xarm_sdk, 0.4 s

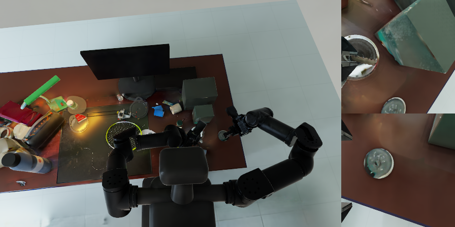R 323 -353 107, 0 1 -100, 34 -94 -1, 88. L 331 -136 92, 43 -35 -83, -64 -77 0, 10. Camera 28 37 1344, 33 -1 -94, -4 -100 0
right.set_servo_cartesian([322.7, -352.8, 106.5, -179.5, -0.2, 19.8])
right.set_gripper_position(700)
left.set_servo_cartesian([330.8, -136.3, 92.0, -179.9, -33.8, -39.8])
left.set_gripper_position(77)

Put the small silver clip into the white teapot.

right.set_servo_cartesian([322.7, -352.7, 106.7, -179.5, -0.2, 19.8])
right.set_gripper_position(703)
left.set_servo_cartesian([332.5, -140.7, 84.9, -180.4, -34.2, -39.7])
left.set_gripper_position(0)
